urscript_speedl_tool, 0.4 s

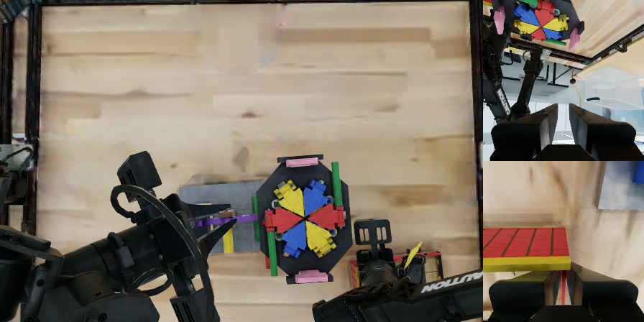R 212 837 -140, 18 98 12, -12 -10 99, 5. L -37 506 -36, 76 56 32, -41 4 91, 13. Camera 870, -3 100 5, 100 3 0

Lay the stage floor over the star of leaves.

speedl(in_tool([-0.033, 0.011, -0.082, 0.06, 0.01, -0.01]), a=5) # right
rq_move(255) # right
speedl(in_tool([0.000, 0.000, 0.000, 0.00, 0.00, 0.00]), a=5) # left
rq_move(216) # left
